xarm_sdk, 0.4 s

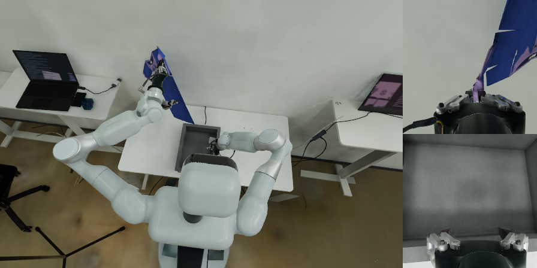R 501 -73 47, 15 25 -96, 99 -6 14, 91. L 674 233 681, 100 4 2, -2 79 -62, 10. Camera -128 -29 1466, 47 3 -88, 11 -99 2
right.set_servo_cartesian([501.4, -72.8, 46.9, 171.5, -15.0, 88.5])
right.set_gripper_position(850)
left.set_servo_cartesian([673.8, 233.5, 680.7, -87.8, 51.9, -85.7])
left.set_gripper_position(96)

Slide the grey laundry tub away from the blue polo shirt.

right.set_servo_cartesian([502.0, -137.3, 46.0, 171.5, -13.1, 88.2])
left.set_servo_cartesian([673.8, 233.6, 680.7, -87.7, 52.0, -85.7])
left.set_gripper_position(0)
